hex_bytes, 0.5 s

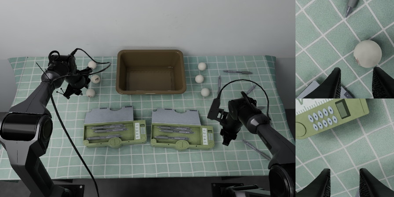R 315 781 221, 15 98 -11, 44 3 90, 28. L -260 775 404, -4 99 9, 55 -5 84, 29. Camera 871, 1 91 43, 100 -1 0

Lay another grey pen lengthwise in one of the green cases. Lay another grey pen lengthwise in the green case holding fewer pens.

4EE8DD8B683375699CB73A8D8A18557CE87BA86B42
